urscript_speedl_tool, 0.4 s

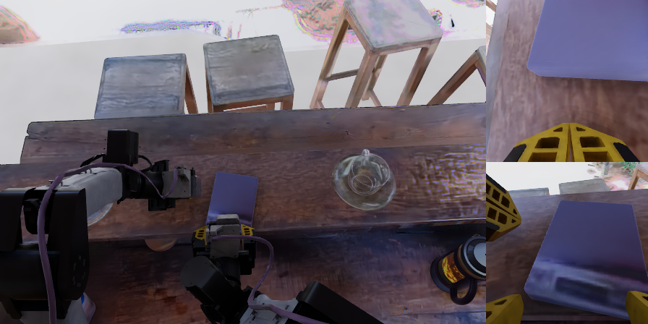R -39 781 271, -5 41 91, 100 1 5, 70. L -117 793 376, 70 67 26, 4 33 -94, 0. Camera 956, 0 87 49, 100 0 0

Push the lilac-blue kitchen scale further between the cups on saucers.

speedl(in_tool([0.000, -0.004, -0.002, 0.01, 0.00, 0.00]), a=5) # right
rq_move(65) # right
speedl(in_tool([0.000, 0.000, 0.000, 0.00, 0.00, 0.00]), a=5) # left
rq_move(255) # left
